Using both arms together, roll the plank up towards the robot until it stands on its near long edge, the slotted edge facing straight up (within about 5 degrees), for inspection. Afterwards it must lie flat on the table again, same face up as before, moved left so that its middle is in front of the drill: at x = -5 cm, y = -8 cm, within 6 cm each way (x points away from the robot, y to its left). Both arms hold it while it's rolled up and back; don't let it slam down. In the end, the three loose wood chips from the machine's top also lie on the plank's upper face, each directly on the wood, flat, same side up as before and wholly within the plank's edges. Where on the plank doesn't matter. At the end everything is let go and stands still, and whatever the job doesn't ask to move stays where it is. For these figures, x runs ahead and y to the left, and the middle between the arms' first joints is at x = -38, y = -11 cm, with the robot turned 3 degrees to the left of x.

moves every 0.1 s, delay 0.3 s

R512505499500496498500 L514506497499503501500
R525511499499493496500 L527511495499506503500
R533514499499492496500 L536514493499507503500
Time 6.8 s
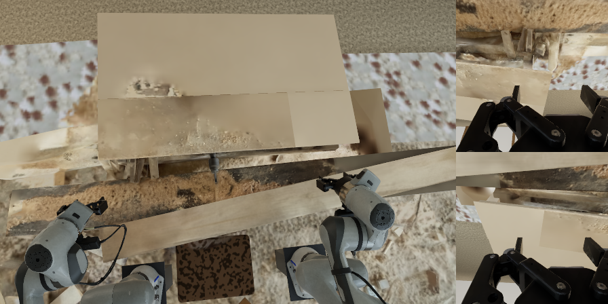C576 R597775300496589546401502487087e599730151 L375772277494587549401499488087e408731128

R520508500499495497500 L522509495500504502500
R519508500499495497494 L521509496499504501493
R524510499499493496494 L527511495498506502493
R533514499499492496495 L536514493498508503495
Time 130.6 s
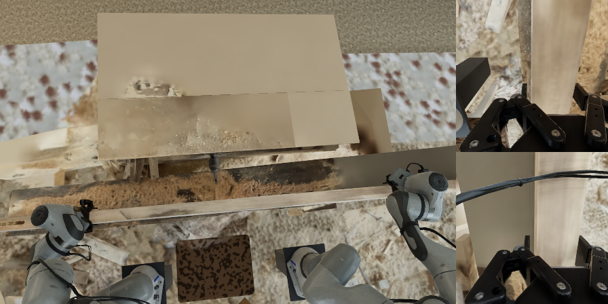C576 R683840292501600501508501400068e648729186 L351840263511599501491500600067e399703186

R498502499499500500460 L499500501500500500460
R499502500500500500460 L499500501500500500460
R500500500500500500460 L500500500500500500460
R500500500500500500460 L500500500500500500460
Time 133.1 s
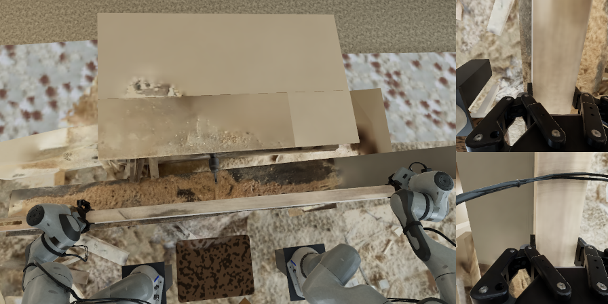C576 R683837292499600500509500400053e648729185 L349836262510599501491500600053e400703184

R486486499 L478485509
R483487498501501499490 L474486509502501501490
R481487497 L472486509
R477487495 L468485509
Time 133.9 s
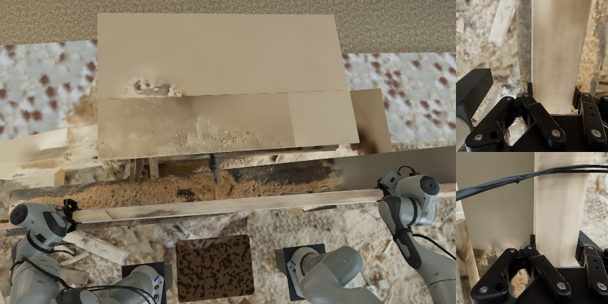C576 R667836287499600500507500400053e641727179 L332836263510600500493500600053e394703192

R490489501 L482487508
R494490502 L486487507
R496490503 L487487507502500501490
R501490505 L492487507
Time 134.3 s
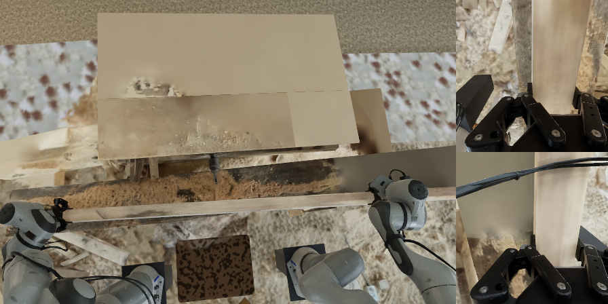C576 R659837284499600500506500400053e638726175 L324836263510600500494500600053e390704197

R503490506 L495488507
R505492507 L497490507
R505495507 L497491507
R505496507 L497491507
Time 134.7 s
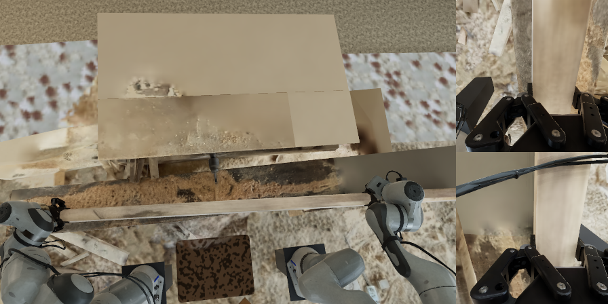C576 R656837283499600500506500400053e637726174 L321837263509600500494501600053e389705199

R504495507 L496491507
R504494507 L496490507
R505494507 L497490507
R505494506 L498490506
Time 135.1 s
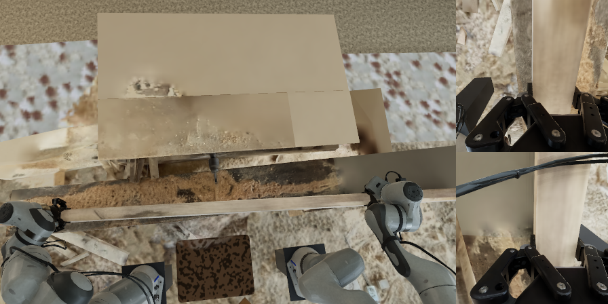C576 R656839283499600500506500400053e638726175 L321839263509600500494501600053e388705201

R504493505 L499491506502500500490
R504494505501500499490 L499492505
R503495504 L500494505
R503497504 L501496504501500499490
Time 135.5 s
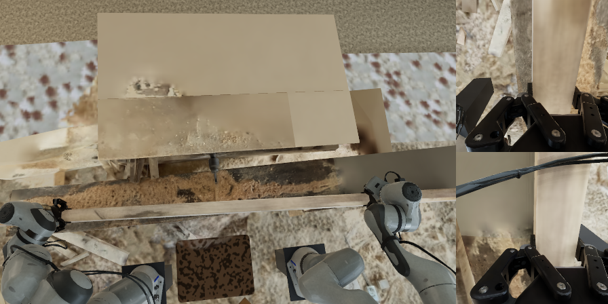C576 R656840283499600500506500400053e638726175 L321840263509600500494501600053e388705201

R503498503 L501497504
R503499502 L502499503
R502500502500500499490 L502500503
R502500502 L502500503
R502500502 L502500503
R502500502 L502500503
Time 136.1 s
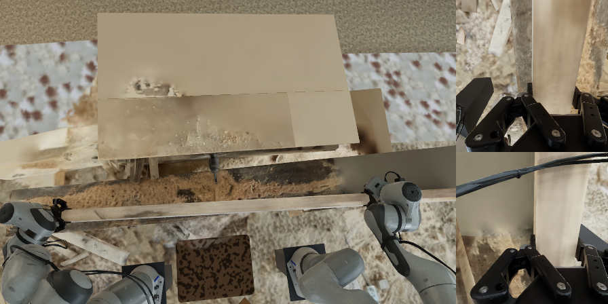C576 R656840283499600500506500400053e638726175 L321840263510600500494500600053e388705201

R502500502 L502500503
R502500502 L502500503
R502500502 L502500502
R502500501 L502500502
R502500501 L502500502
R502500501 L502500502
R502500501 L502500502
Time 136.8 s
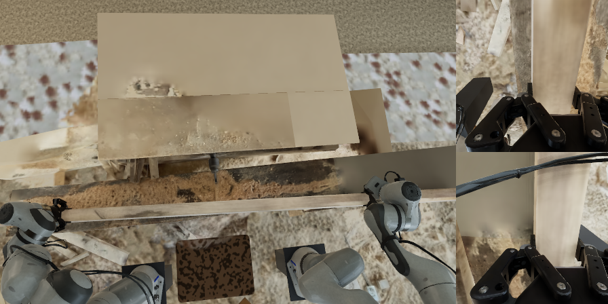C576 R656840283500600500506500400053e638726176 L321840264510599501494500600053e388705201

R502500501 L502500502
R502500501 L502500502
R502500501 L502500502
R502500501500500500535 L502500502500500499534
R502500501500500500535 L502500502500500499534
R502500501500500500535 L502500502500500499534
R501501499500500500527 L499500499500501500527
R500501499500500500518 L497500497499500501519
R500500499500500500509 L498500498499500500510
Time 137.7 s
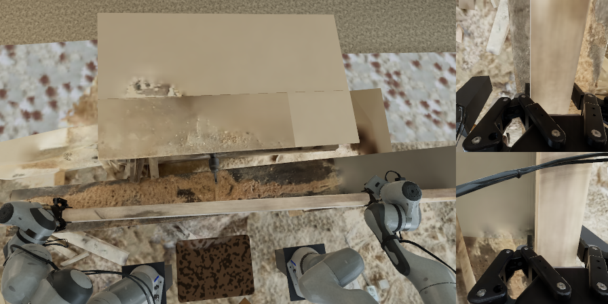C576 R657840284500600500506500400070e638726176 L323840265511599501494500600068e388705202

hold
hold
hold
hold
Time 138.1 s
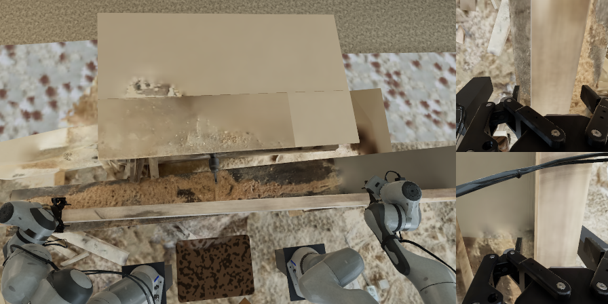C576 R657840283500600500506500400088e638726176 L322840264511599500494500600087e388705202

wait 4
R498499500505500500500 L498499500506500501500
R497499500511500501500 L495498500511500501500
R497500499509500501500 L497499498509500501500
R498500498509500501485 L497499499508500500486
R497498503510500500485 L495498503510500501486
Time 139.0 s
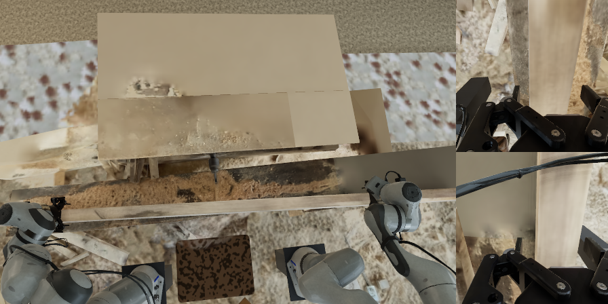C576 R656840284500600507506507400088e637727173 L320840264510599508494493600087e388705201

R497499501508500500489 L496499500509500501488
R498501497503500500460 L501500498503500501460
R500500502500500500460 L502499501500500500460
R500500503499500500460 L500500501499500500460
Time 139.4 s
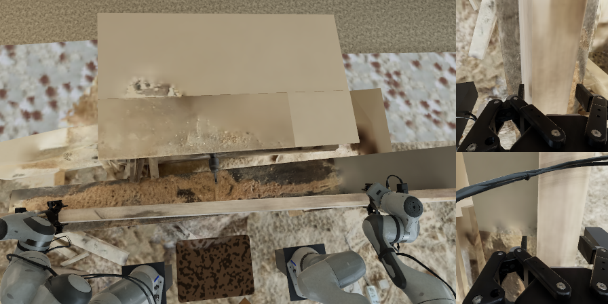C576 R656839284499598518506518402074e635731165 L319839264510598518494482598074e388705198

R501501500499500500460 L500500500500500500460
R501501500500500501460 L499500500500500500460
R501501500500500501460 L499500500500500500460
R501501500500500500460 L499500501500500500460
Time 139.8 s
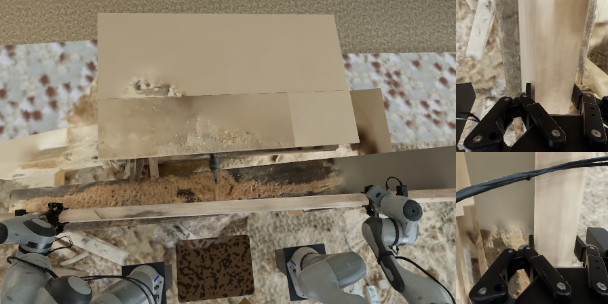C576 R655839284499598519506519402057e634732163 L319839264510598520495481598057e389704197

hold
hold
hold
hold
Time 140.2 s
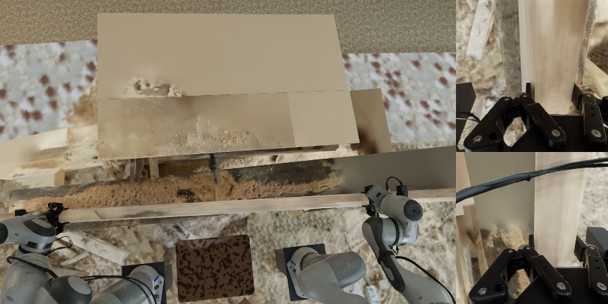C576 R655839284499598519506519402057e634732163 L319839264510598519495481598057e389704197

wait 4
R501501501499501500514 L499500501499500500514
R501501502 L499500502
R500500504497500500500 L499500504497500500500
R499499506496499500496 L501500505496500500496
R498499507495500500490 L502500506494500500491
R499498508495501499491 L501499506494500500490
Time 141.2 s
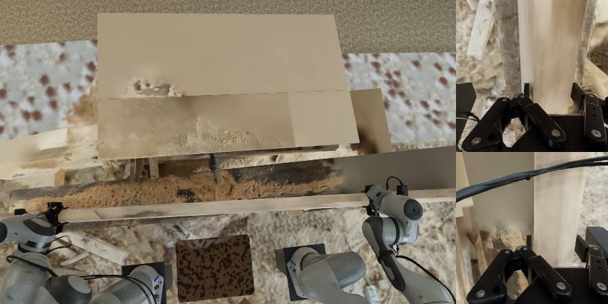C576 R656840284499598517506517402071e635731165 L319839265510598518495482598070e388705198

R498498511496500500500 L501499510495500500500
R497498511496500500500 L501500512495500500500
R498498510495500500500 L501500510495500499500
R498499509495500500500 L501500510494500500500
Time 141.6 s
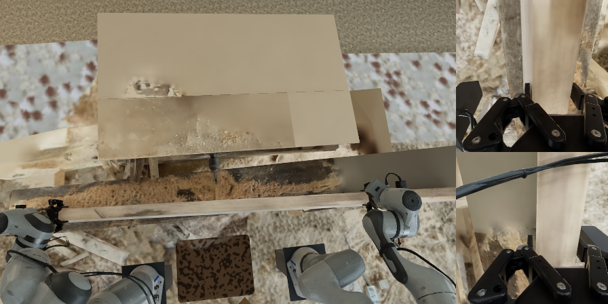C576 R656840286500600509506509401061e637728172 L319839266510599510495490599061e387705201

R498499509495500500500 L501500510494500500500
R498499509495500500500 L501500509495500500500
R498500508495500500500 L502500509495499499500
R498500508495500501500 L502501508495500500500
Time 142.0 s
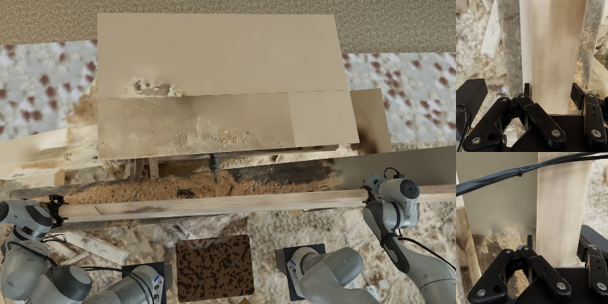C576 R655839289500600501506501400061e640725180 L319839269510599502495499600061e386706205

R498500509495500501460 L502501509494500500460
R498500508495500500460 L501501508494500500460
R498501508494500500460 L501501508494500499460
R498501508495500500460 L501501508494500500460
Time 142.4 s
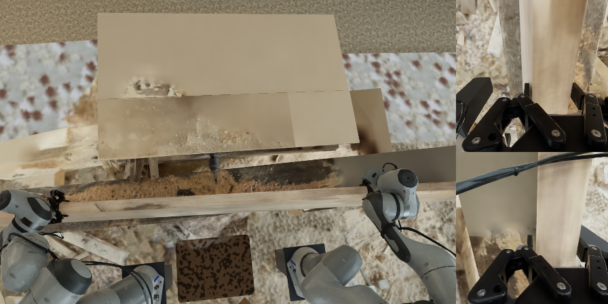C576 R655839291500600494506494400057e641723188 L319839272510599495495506600058e385707209

R498501508494500500460 L501502508494500500460
R498502508494500500460 L501502508494500500460
R498502509494500500490 L500502508493500499490
R498503509493500501490 L500503509493500499490
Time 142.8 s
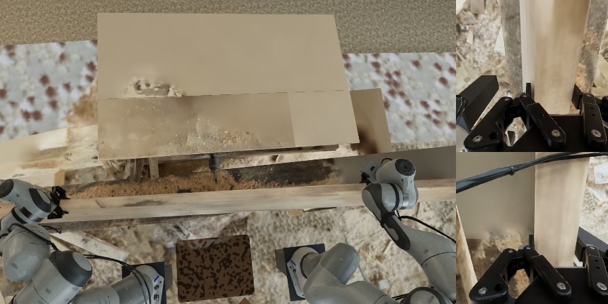C576 R655840294501599486506486401056e642721196 L318839274511599487494513599057e383709214

R498503510493500501490 L500503509492500499490
R498504510492500500490 L500504510491500500490
R498505511491500500490 L500505511490500500490
R498505512490500500490 L500505511489500500490
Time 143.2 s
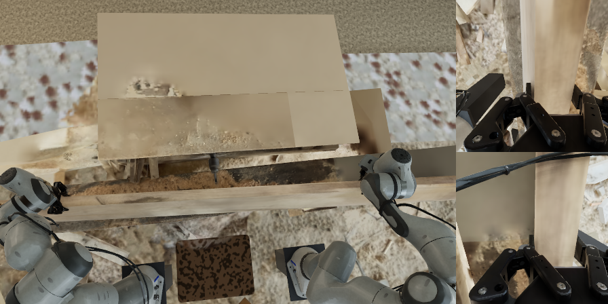C576 R655840297501597475506475403056e643720208 L318840278512596476495524597056e381712221

R498507513488500500490 L500507513488500499490
R498508514487500500490 L500508514487500499490
R498509515486500500490 L500509514486500499490
R498510514485501501490 L500510514486500499490
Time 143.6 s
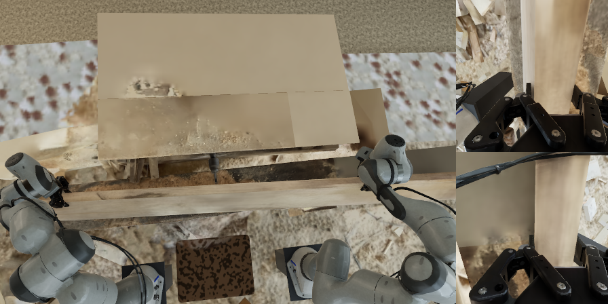C576 R655841302503592462505462408056e645723222 L318841282512592462495539592056e379719232

R498511514485501500490 L500511514485500499490
R499512514485501500490 L500511513485500498490
R499512513486500500490 L500511512486499498490
R499511511487500500490 L500510510487499498490
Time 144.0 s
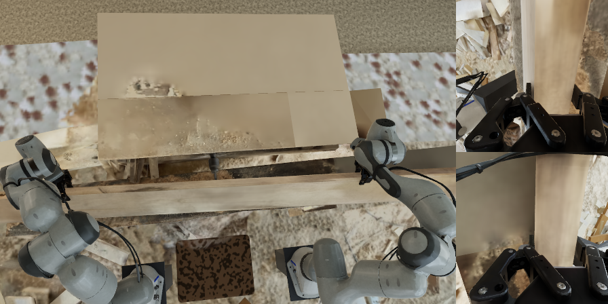C576 R654845307503583444505444418056e649732240 L318845288513582444495556582056e375731245

R499509507491500500490 L500508507491500499490
R499507505493500500490 L500506505493500499490
R499506504494500501490 L500505503494500499490
R499507505493500500490 L500506504493499499490
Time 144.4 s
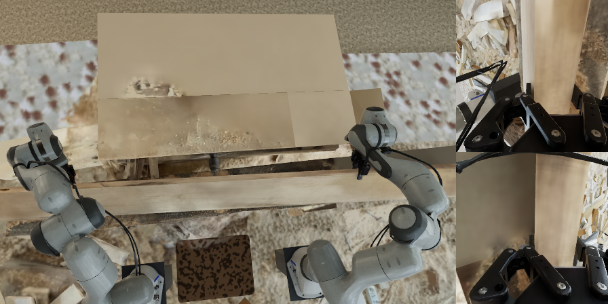C576 R654848312505571430504430429056e649744254 L317848293514571431496570571056e372746255

R499505503495500500490 L500504503495499499490
R499504502496500500490 L500503502496499499490
R499504502496501501490 L500503501497499500490
R499504502496501501490 L500503502497500500490
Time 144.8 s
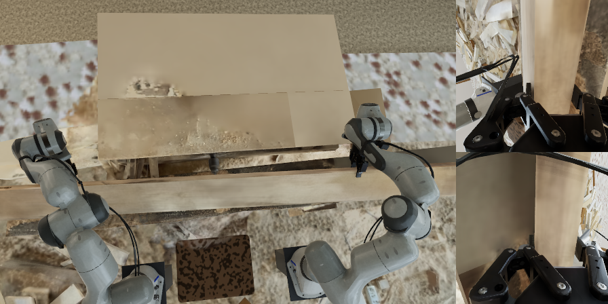C576 R654850314505565424503424435056e647750261 L317850295514565425496576565056e371756259

R499503501497500500490 L500502501497500500490
R499502500498500500490 L500501500
R499502500e502508503 L500500500498499499490
hold
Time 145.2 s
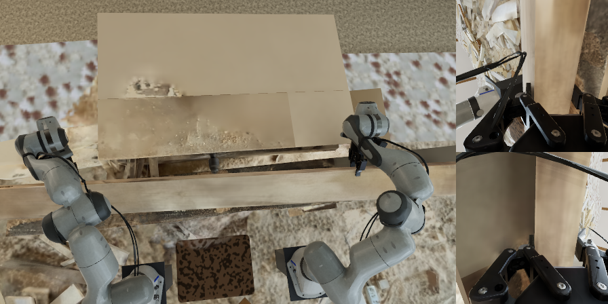C576 R654851315504562422503421438056e646754265 L317852296514562423496578562056e369762261

hold
hold
L500499499
hold
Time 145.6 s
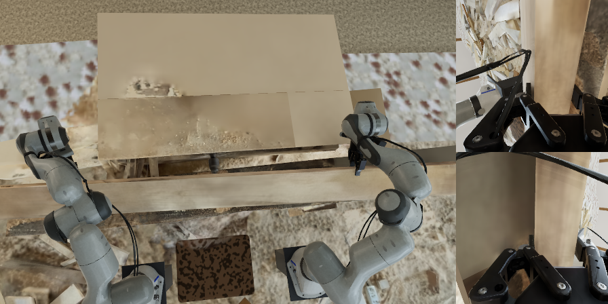C576 R654852315505561421503421439056e646756266 L317852296515560422497580561056e369765262

hold
hold
hold
hold
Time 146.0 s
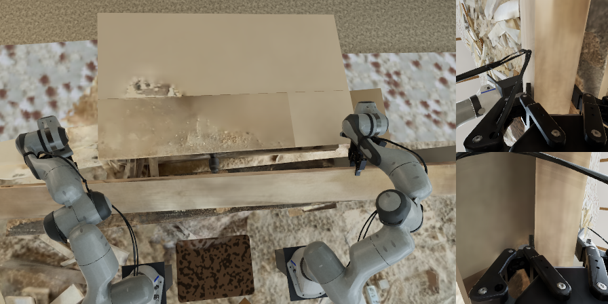C576 R654852315504561421503421439056e647756266 L317852296515561422497579561056e369764262

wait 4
R499498498 L500497498
R500496498 L500494497
R500494496499500500514 L501492495500500500514
R500493496 L501490494
R500494496500500500500 L501492494
R500497498501500500496 L500493497500501500496
R500498497500500500489 L500494498500501500490
R500497495497500500490 L500493497499501500489
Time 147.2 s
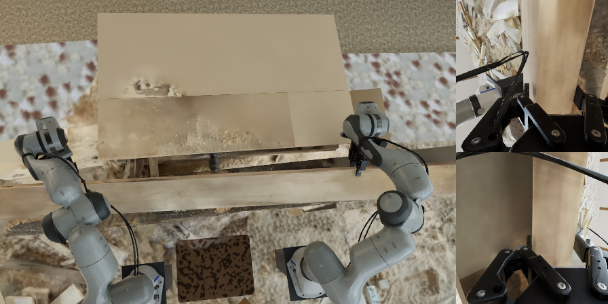C576 R654851314504561421503421439071e647755265 L318852294516561422496579561070e369762261

R501498490494499500500 L501494493496501500500
R501501490494500500500 L501496491495501499500
R501501490494500500500 L501497491495501499500
R502499490495500500500 L501496491495500499500
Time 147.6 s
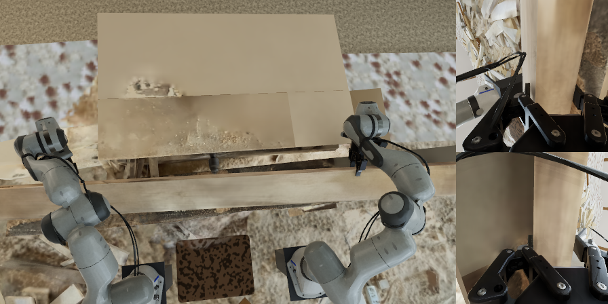C576 R654851315504562422503422438059e647754264 L317852295515562423496578562060e369761261

R502498489495500500500 L501496492495500499500
R502498488494499499500 L501496491495501499500
R502499488494499499500 L500497491495501499500
R502498489494500500500 L500496490496501500500
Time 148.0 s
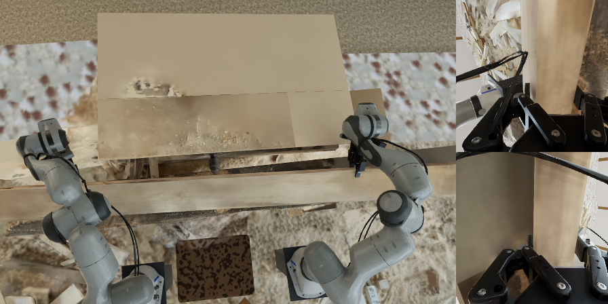C576 R654853313504560420503420440059e647756265 L318853293516559420496581559060e369762261

R502497489495500500500 L500495490496501500500
R502497488495500500500 L500495490496501499500
R503497488495500500500 L500496490496501499500
R503498487495500500500 L500496490496501499500
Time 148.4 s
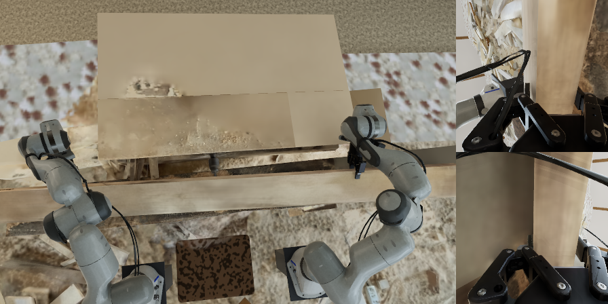C576 R654854311504557418503418443059e647757266 L318854291515556419496583556060e369764262

R503498488495500500500 L500496490496501500500
R502497488496500499500 L500496490496501500500
R502497488496500499500 L500496491496501500500
R502496488495499500500 L500495491496501499500
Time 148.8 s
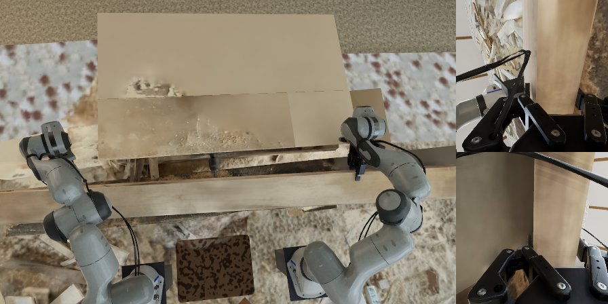C576 R654855309504554416503416446059e648758266 L318854288516554417497584554060e369764262

R503497488494499500500 L500496490496501499500
R503497489494499500500 L500497490495500499500
R502499490494500500500 L500498491495500499500
R503498490494500499500 L500498492494501499500
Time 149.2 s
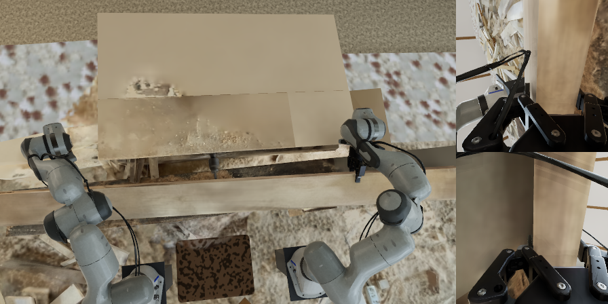C576 R655855306504552415503415448059e648758266 L319855286516552416497586552060e369764262

R503497491494500499500 L500496494495501500500
R503496492494499499500 L499495493495501500500
R502495494495499500500 L499494495497501499500
R502494495496499500500 L499493496
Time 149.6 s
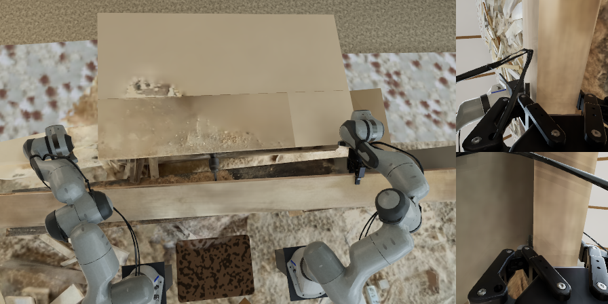C576 R655857304504548413503413452059e648760266 L319857284516547413497588547060e369766262

R502493495 L499493497
R502493495 L499492498
R502493495 L499492498
R502493495 L499492498
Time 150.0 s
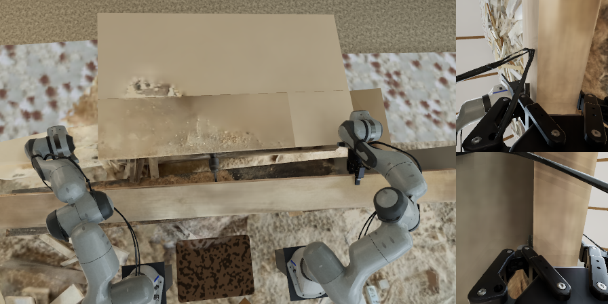C576 R655857304505547412503412453059e648761267 L319857283516546413497589546060e369767263

R502493495 L499492498
R502493495 L499492498
R502493495 L499492498
R502493495 L499492498
R502493495 L499492498
R502493495 L499492498
R502493495 L499492498
R502494494498500500500 L499493497499501500500
R502494493499500500500 L499493495500501500500
R502495491500500500500 L500494494501501500500
R502495489500500500500 L500495492501500500500
R503496488500500500500 L500496491501500500504
R502497488 L500497490501501499500
R502497489500500500505 L500497490501501499505
R502498489501500500505 L500498490501501500500
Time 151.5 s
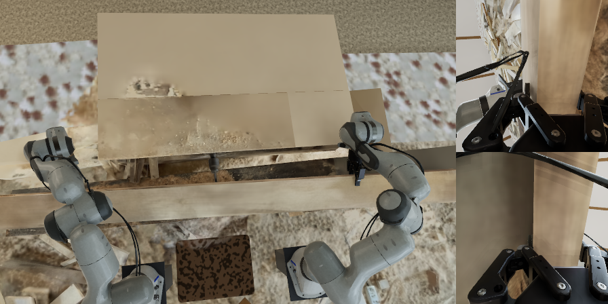C576 R655858302504550414503413450060e649759264 L319858282516549415496587550061e370763262

R502498489501500500506 L500498490501501500500
R503494487499499499500 L500496490501501500500
R503493490500499499500 L500496491501501500500
R502493493 L499498491501501500500
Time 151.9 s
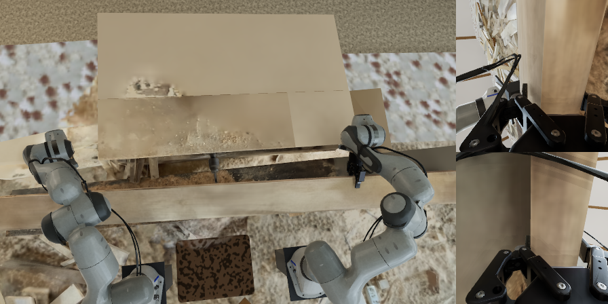C576 R655860300503553415503415447066e651756261 L320859280516553416496585553066e371758260

R501490496 L499499494
R502488497 L499498497
R501488499 L499498499
R501488500 L499498499
